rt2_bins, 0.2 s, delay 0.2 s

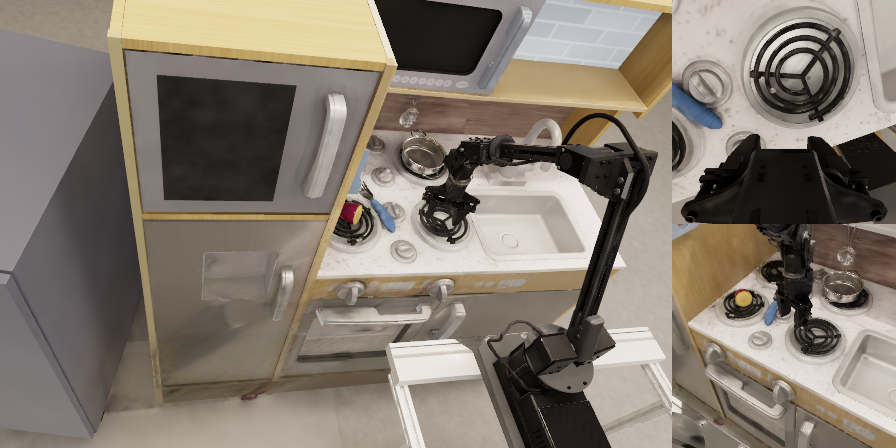R 322 31 78, -8 -4 -100, -39 -92 7, 39. Camera -188 505 767, 56 -29 -78, -19 -96 22

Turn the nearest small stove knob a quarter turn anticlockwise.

0 123 135 125 127 127 100 63
